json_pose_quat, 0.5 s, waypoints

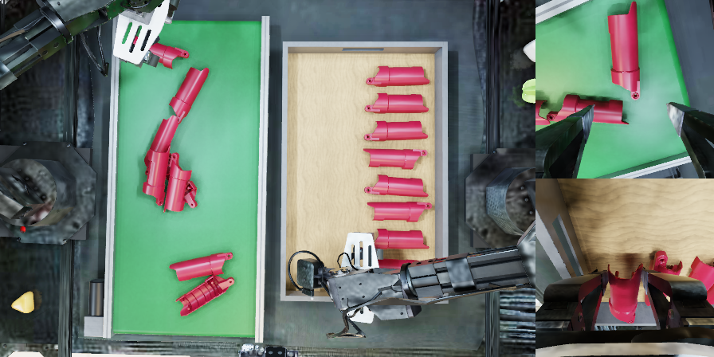R -134 -186 49, 0 -39 -92, 100 0 0, 37. L 273 212 140, 3 10 -99, 94 -33 -1, 64. Camera 10 -1 885, 3 3 -100, 2 -100 -3
{"right": {"position": [-0.134, -0.186, 0.049], "rotation": [0.139, 0.694, 0.693, -0.141], "gripper": 0.037}, "left": {"position": [0.273, 0.212, 0.140], "rotation": [0.033, -0.814, -0.579, -0.042], "gripper": 0.064}}

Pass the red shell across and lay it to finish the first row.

{"right": {"position": [-0.132, -0.194, 0.032], "rotation": [0.149, 0.690, 0.693, -0.146], "gripper": 0.000}, "left": {"position": [0.275, 0.227, 0.135], "rotation": [0.039, -0.800, -0.596, -0.049]}}
